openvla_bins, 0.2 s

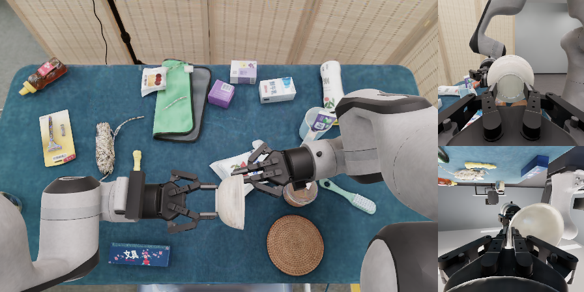R 48 67 634, -98 20 -8, 21 91 -36, 8. L -18 118 614, 100 0 0, 0 93 -37, 48. Camera 834, 0 -37 -93

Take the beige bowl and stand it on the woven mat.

128 128 128 128 127 128 1 128 128 128 128 128 128 24
